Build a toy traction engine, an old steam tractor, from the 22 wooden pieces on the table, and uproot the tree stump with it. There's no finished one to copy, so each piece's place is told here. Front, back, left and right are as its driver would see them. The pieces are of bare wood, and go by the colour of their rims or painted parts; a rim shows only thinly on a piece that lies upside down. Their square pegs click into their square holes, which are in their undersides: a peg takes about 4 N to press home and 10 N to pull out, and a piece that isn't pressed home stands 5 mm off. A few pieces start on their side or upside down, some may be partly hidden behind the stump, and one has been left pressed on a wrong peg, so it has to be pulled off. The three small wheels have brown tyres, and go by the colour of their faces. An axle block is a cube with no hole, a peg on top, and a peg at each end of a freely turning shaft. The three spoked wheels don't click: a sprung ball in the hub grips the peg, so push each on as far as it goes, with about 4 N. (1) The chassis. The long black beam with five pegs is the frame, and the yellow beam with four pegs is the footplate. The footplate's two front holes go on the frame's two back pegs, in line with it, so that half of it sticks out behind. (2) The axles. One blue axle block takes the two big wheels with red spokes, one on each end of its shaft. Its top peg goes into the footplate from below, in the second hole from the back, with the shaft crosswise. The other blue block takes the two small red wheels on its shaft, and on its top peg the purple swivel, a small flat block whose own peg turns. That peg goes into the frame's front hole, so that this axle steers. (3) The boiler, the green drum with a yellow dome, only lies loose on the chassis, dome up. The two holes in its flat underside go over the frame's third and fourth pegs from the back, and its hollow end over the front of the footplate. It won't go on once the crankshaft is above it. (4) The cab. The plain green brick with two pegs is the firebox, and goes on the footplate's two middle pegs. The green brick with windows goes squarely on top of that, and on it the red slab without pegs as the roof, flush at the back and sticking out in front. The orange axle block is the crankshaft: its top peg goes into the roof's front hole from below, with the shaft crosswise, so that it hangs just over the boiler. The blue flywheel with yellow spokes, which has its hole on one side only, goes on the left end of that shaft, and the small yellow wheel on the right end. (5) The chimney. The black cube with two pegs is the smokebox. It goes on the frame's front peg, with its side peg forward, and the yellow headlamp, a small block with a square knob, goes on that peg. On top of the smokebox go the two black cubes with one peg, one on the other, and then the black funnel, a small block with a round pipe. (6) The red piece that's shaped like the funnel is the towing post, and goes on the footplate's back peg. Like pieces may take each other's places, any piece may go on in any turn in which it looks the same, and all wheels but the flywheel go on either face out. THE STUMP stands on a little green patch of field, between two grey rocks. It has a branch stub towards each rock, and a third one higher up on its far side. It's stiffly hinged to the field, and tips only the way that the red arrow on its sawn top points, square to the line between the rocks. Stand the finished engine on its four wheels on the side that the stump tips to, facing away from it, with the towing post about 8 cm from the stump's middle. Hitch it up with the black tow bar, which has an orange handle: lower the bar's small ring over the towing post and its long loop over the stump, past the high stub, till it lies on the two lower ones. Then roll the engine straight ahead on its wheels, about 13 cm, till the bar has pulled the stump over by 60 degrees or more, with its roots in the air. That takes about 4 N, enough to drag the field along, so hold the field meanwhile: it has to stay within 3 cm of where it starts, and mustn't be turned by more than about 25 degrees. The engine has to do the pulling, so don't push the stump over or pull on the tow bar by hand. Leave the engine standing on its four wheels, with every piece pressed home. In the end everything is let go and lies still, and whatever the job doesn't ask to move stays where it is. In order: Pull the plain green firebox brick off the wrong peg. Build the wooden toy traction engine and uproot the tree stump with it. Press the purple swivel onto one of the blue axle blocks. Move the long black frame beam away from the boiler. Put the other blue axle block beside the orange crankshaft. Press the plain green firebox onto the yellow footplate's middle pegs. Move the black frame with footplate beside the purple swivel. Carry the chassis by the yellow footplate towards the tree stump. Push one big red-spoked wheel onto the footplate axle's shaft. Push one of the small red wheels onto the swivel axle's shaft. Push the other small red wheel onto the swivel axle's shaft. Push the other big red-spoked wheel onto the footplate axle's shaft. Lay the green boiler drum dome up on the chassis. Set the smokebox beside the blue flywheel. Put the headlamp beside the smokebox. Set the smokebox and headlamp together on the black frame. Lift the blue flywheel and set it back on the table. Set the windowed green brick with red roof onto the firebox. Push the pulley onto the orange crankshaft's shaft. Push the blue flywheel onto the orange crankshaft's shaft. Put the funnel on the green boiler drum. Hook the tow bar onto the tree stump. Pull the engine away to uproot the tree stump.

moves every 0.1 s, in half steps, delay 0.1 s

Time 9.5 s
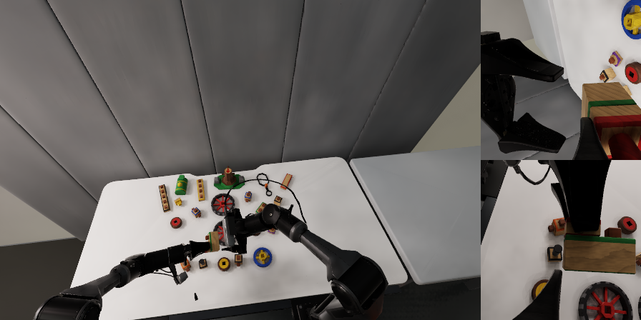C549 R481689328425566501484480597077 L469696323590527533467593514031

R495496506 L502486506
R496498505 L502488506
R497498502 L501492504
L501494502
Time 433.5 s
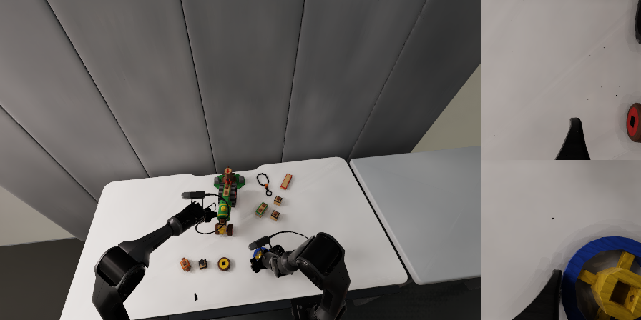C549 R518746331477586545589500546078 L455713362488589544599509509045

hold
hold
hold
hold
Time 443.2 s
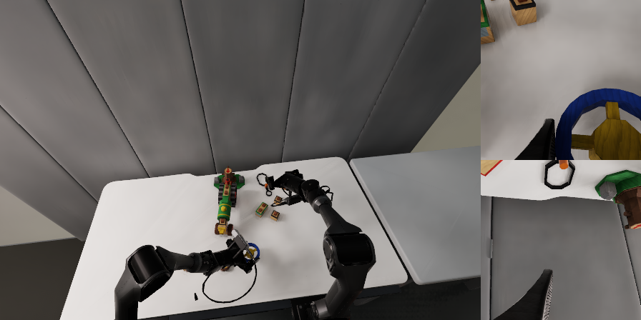C549 R535695396462562569409487461090 L509735330568562539553495415078

L511544495507508500490
L507526500
L507512503
L506506505
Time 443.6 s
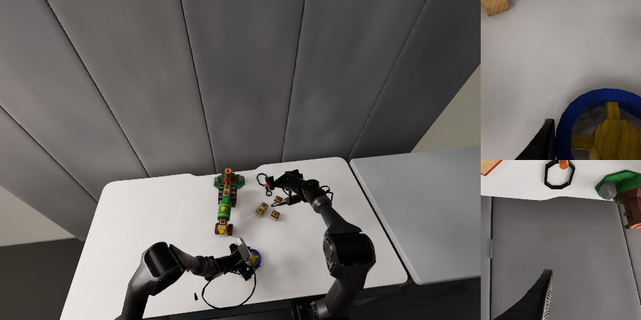C549 R535695396462562569409487461090 L510742328570561536545501411078

L506502505
L506500505
L506500505
L506500505
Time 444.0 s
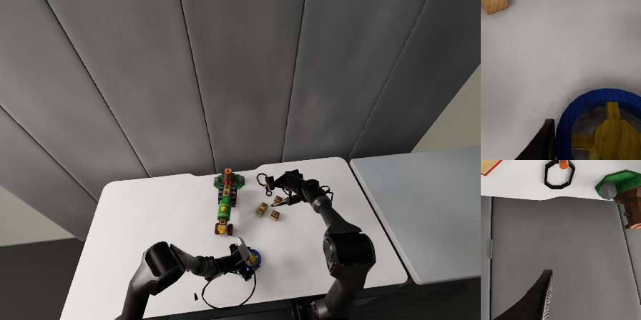C549 R535695396462562569409487461090 L510743328570561536545501411078

L506500505502500496514
L505500504500500497514
L501500502502500499511
hold
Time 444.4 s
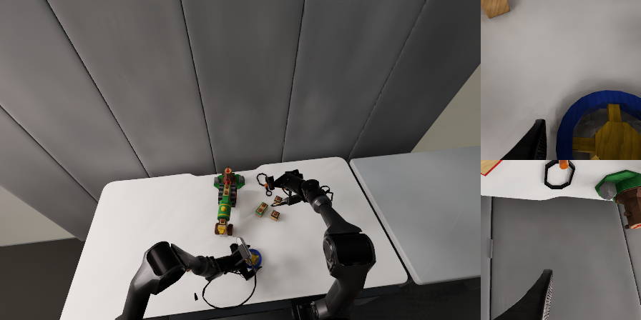C549 R535695396462562569409487461090 L511743329571560537546501411090

hold
hold
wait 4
R510528517501482477500 L487490492
R522552534501462457500 L474478484
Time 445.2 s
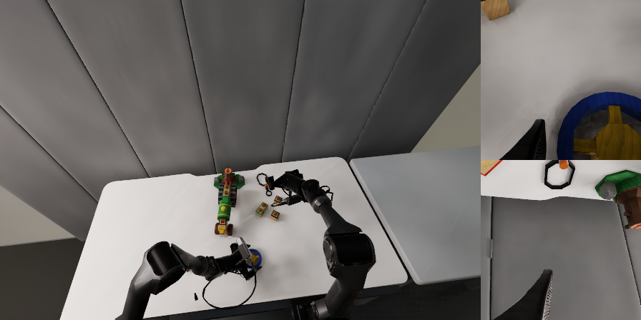C549 R535695396462562569409487461090 L511743329571560537545501411090

R530570542504440430463 L467472482
R530576538504424416463 L467464484
R523572533504416409477 L479472491
R523566528503412404495 L489482495
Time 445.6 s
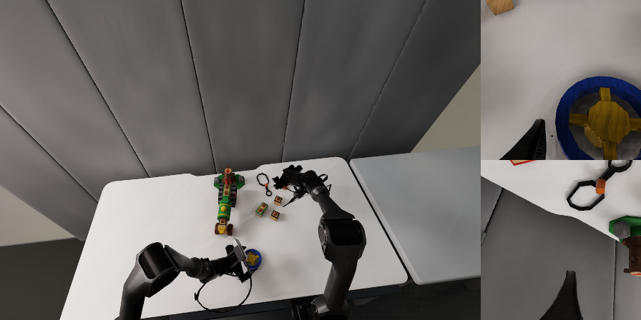C549 R540705404467573559427520434057 L506740326570561537546501411090

R523562525502414403500 L496488498
R523558525502414403500 L499490498
R521556527501414401500 L499490498
R521556527500414400500 L499490498
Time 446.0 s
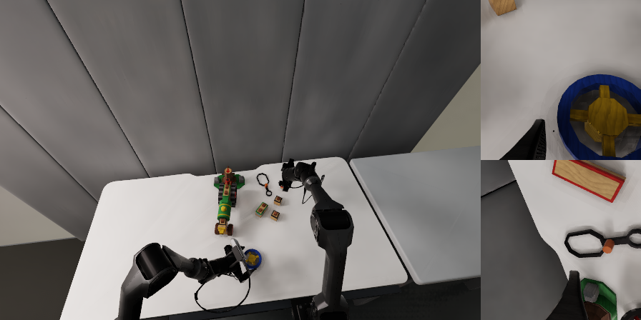C549 R545715410483586549484546413054 L505739326570560538546501411090

R525554529500414400500 L499492498
R526554533497416399500 L500494500
R529558541497416399500
R531560547498416401500
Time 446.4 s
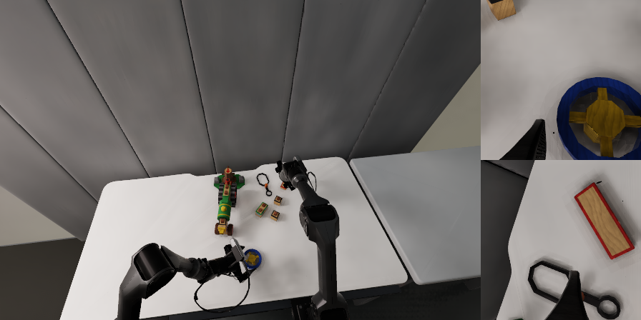C549 R549724416509588547550537421054 L505738326571560537545502411090

R531562547498428415500
R528558549500440431500
R514534537501464460500
R503510522502480479500
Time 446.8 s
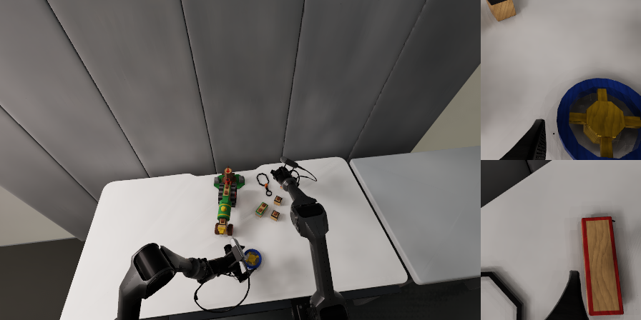C549 R554736423527581552585505448054 L505738326571560537545502411090

R495494511503492493500
R492490506503494498500
R492492503
R492494503
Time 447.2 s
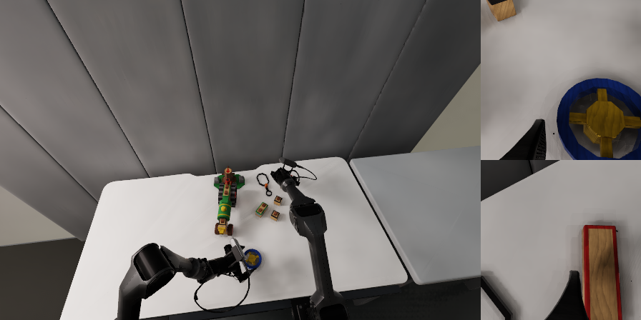C549 R555737424529579553588500452054 L505738326571560537546502411090

R494494502
R497496500
hold
hold
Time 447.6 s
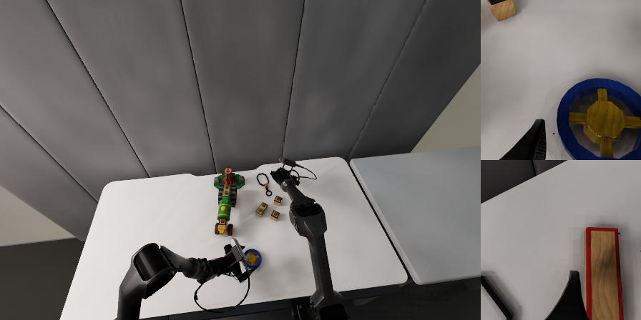C549 R555737425529579554588500453054 L505738326571560537546502411090

hold
R500496500
R500496500
hold
hold
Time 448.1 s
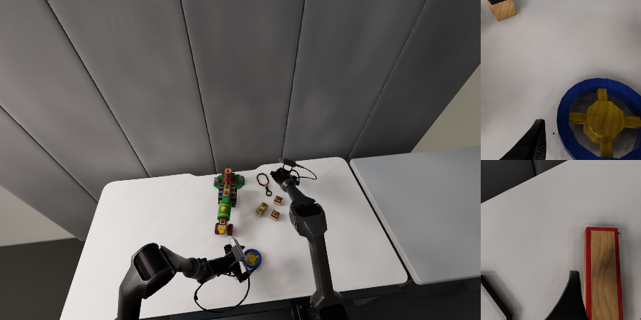C549 R555737425528579554588500453054 L505738326571560537546502411090

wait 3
R506514508
R514530517497502500500
R517540527
R521552529
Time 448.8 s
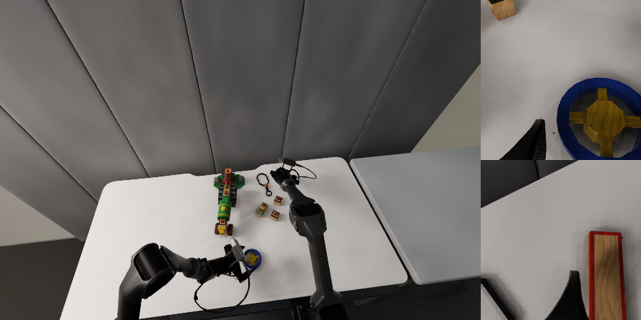C549 R555737427528578556589500455054 L505738326571560537546502411090

R524552520496504501500
R524546513496506501500
R516532506496506501500
R510520500
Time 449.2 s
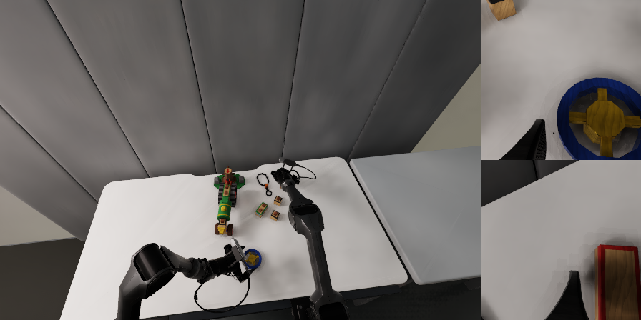C549 R557743431528578555589500455054 L505738326571560537546502411090

R508514497
R508512497
R508514494
R508516494
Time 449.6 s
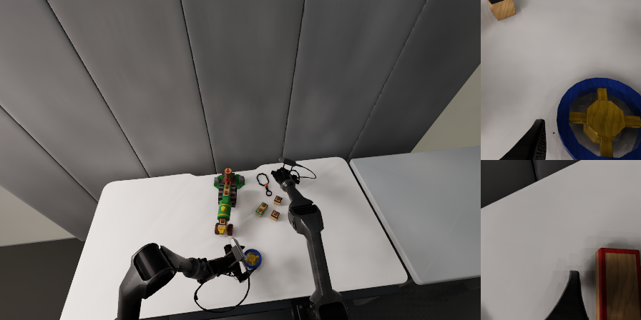C549 R557744431529578555589500454054 L505738326571560537546502411090

R508514494498504501460
R508510497498502501460
R504504499500502500460
R502504499500500500470
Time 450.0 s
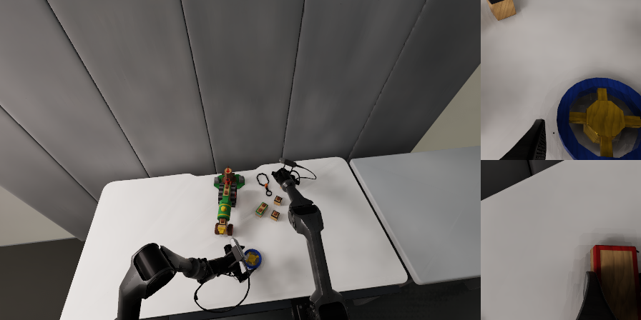C549 R558745431529579554589500453031 L505738326571560537546502411090

R502502499500500500470
R502502499500500500470
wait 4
R499482498 L476468500490484493500
R497462500 L451434500480470485500
R476416483499488498490 L406416499462442471500
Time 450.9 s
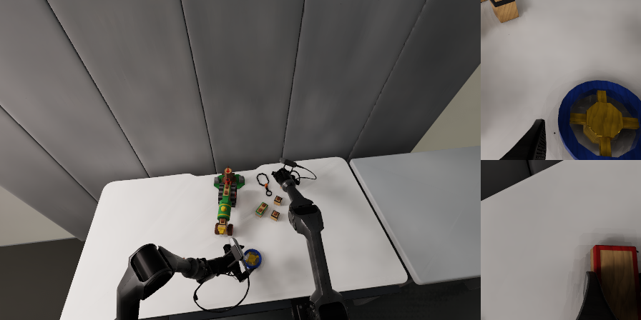C549 R558745431529579554588500453031 L504734326571559539548499412090

R454368466497478500490 L371416501448422461500
R422344450499462498490 L351432501439406455500
R400342439500450500490 L344444501436400455500
R378366422497438500490 L344456498433398457500
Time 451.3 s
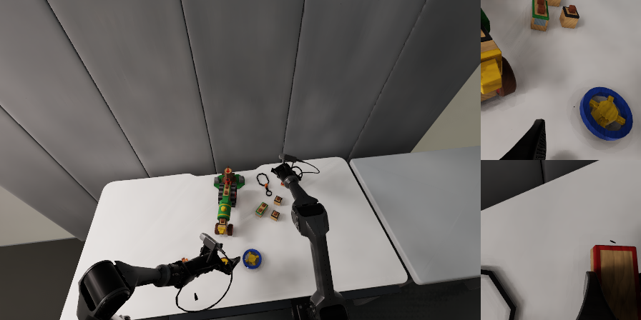C549 R554728424523581554593498463031 L484719327564556553576466444090

R370386414497432500490 L343466497432398460500
R363404408497428500490 L352476492429406462500
R360412403500426500490 L360482489427414463500
R356424399501424502490 L386498485435434468500
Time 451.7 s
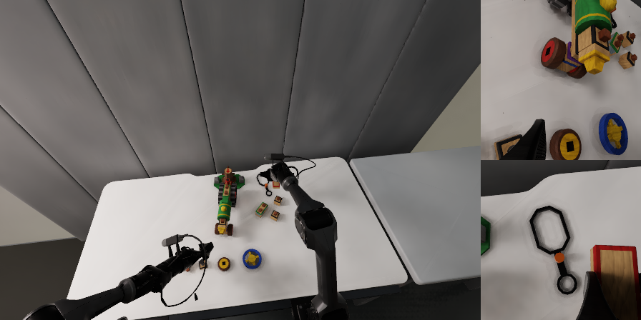C549 R535712410504583555600497498031 L458710328543565563579439509090

R398446433502448503490 L431496490457462471500
R398450430501446502490 L445494492468472466500
R386454416501440502490 L440488499474468460500
R366452394501426502490 L428488502474462457500
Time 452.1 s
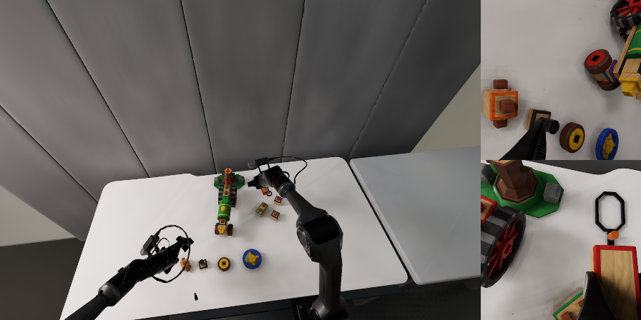C549 R518705396485584552595498531031 L443710327538574556559435547090

R352456382501418504490 L421490503474454453500
R350462379499416506490 L415492502474450453500
R354472378501416504490 L401498499468442449500
R355478375501416504490 L387504497463434445500
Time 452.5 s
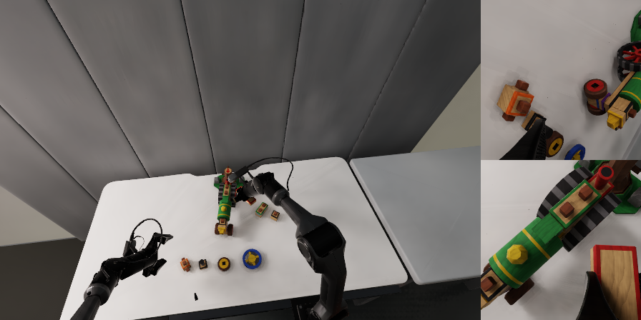C549 R496700379464585539574500568031 L427708327538573557525433570090

R356486374501416504490 L370512497456422438500
R357490371499416506490 L356520495451416434500
R356498374500418507490 L378532494455426444500
R357508376500418510490 L403540491461440452500
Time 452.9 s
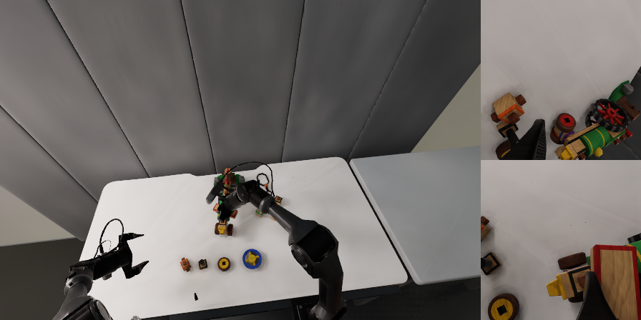C549 R474700359449584518536502593031 L403710328535575557469452582090

R360522376500418510490 L449532494475466469500
R363530377501420512490 L480518497487484482500
R367542379503422510490 L499508498496496491500
R372552380503424510490 L504506499498500494500
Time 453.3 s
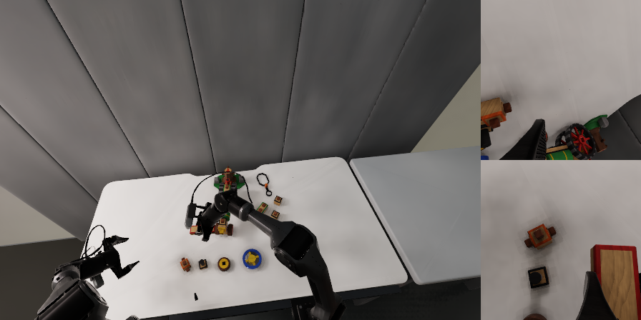C549 R453706340444582493493503600031 L393714327534577554446469578090

R383570387501430512490 L504504499498502494500
R393586395501436512490 L504504499498502494500
R416584420503452510490 L504504499
R437576442501464509490
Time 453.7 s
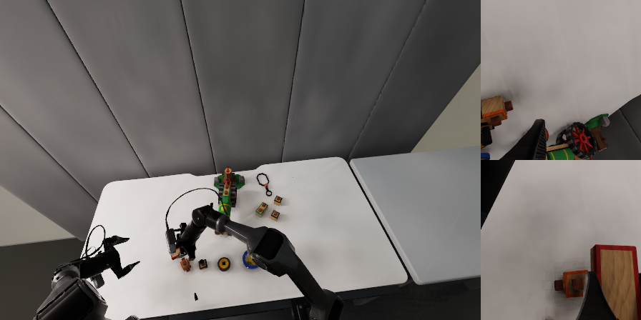C549 R435722324447580474458502591031 L394715327536576554446470579090

R461538466501478509490
R474506481501488509490
R481484491501494509490
R483478493500496507490
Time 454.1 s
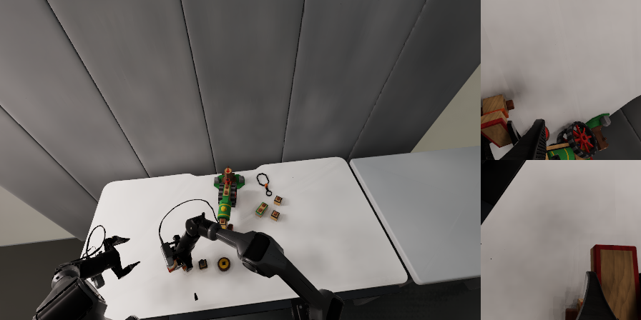C549 R431732319450580467447502585031 L394715327537576553446471579090

R483480493500498507490
R484480492500498507490
R490486493
R492490496
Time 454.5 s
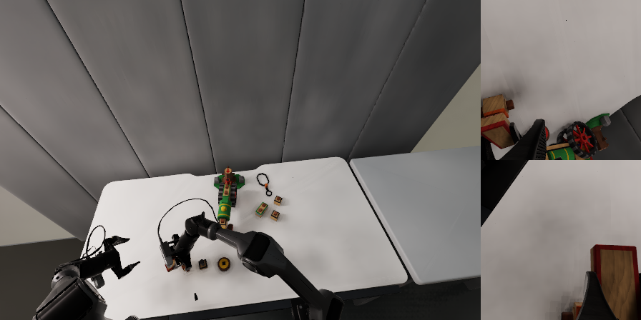C549 R430730319448579467447501585031 L394715327537576553446471579090

R495492496
R496494498
R497496500
R498496501
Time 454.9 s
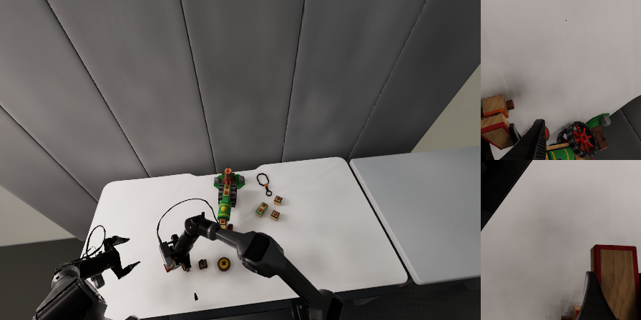C549 R429730318448578467447501585031 L394715327537576553446471579090

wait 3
R498504494
R497510485503500500490
R496514483
R497516482
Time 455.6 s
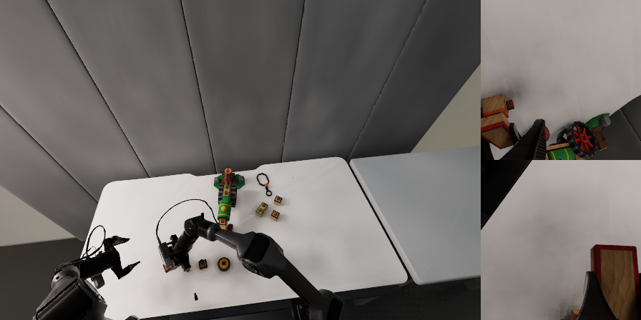C549 R428730317447578468447499585031 L394715327537576553446471579090

R501516487
R503518490
R505518494
R504518495
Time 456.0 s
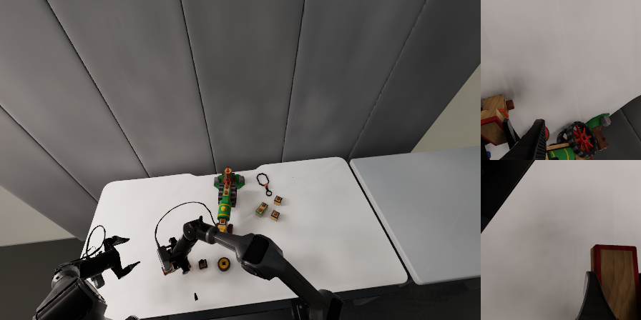C549 R428731316446578468447498585031 L394715327537576553446471579090

R505518494
R505518494
R505518494
R507518495
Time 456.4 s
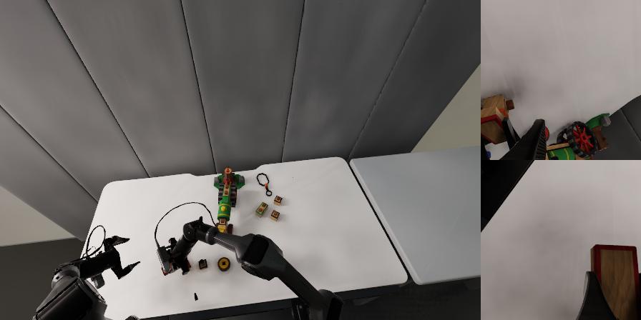C549 R427731316446578469447497585031 L394715327537576553446471579090

R507518495497500495490
R507518495
R507516495
R507514495
R505508497
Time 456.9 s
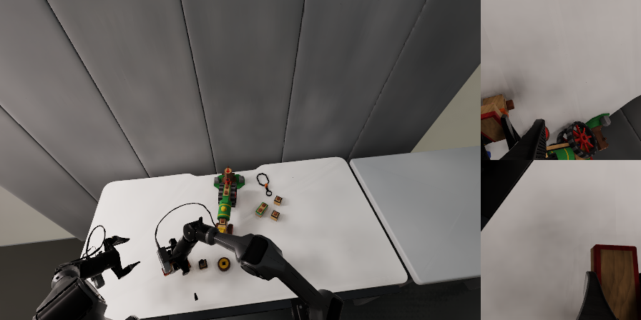C549 R427732315447578468447498585031 L394715327537576553446471579090

R503504498
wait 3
R500500500
R500502500
hold
R500504500
hold
hold
R500504500
hold
hold
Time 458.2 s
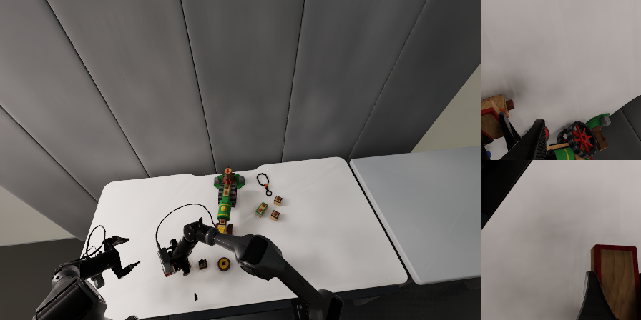C549 R428734315447579468447499585031 L394715327537576553446471579090

R500502500
R500502500
R500504500
R500504500
R500504500
R500504503500500500490
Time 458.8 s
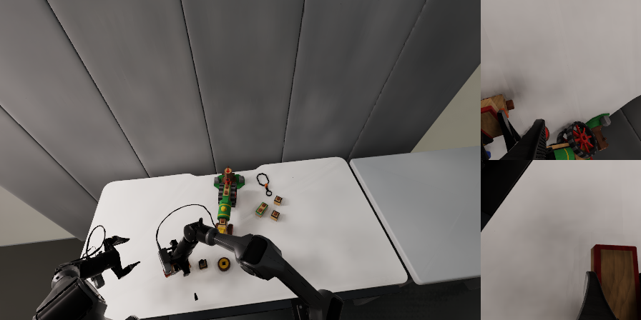C549 R428734315448579467447500585031 L394715327537576553446471579090

R498506501
R498506501
R498506501
R500506503
R500506503
R498506501
R498506501
R500504500
R498494501
R500494500
R500496500
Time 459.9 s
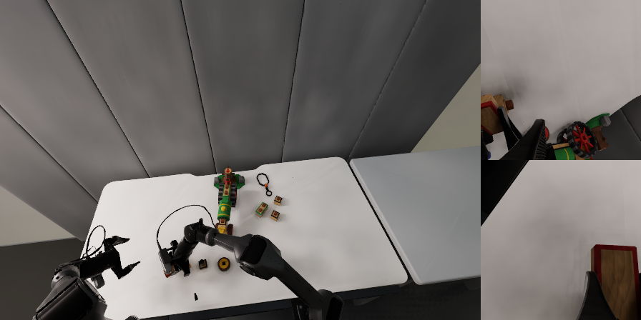C549 R428736315448579467447500585031 L394715327537576553446471579090

R500496500
R500496500
R500496500
R500500500
R500506500
R503510500
R504514502
R504514502
R504514502
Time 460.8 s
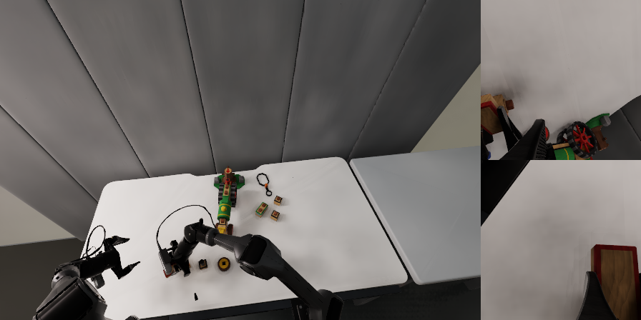C549 R428736315447578467446499584031 L394715327537576553446471579090

R504512502
R504512502
R504512502
R503508500
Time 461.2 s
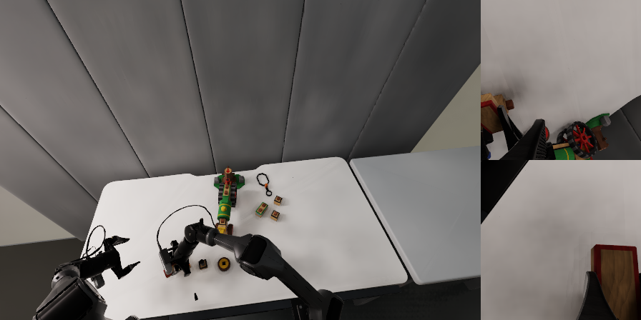C549 R428736315447578467447499585031 L394715327537576553446471579090

R503508500
R503506500
R503506500
R503506500
R502504499
R502504499
R502504499
R503504500
R503504500
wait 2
R502504496
R502506496
R505512497500498497490
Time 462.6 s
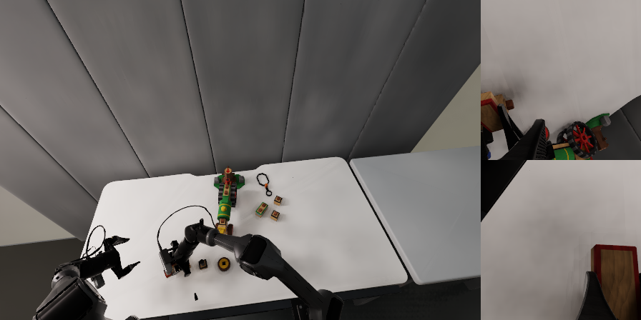C549 R428737315447578468447499585031 L394715327537576553446471579090

R507514495
R508514497
R506514498
R506514498
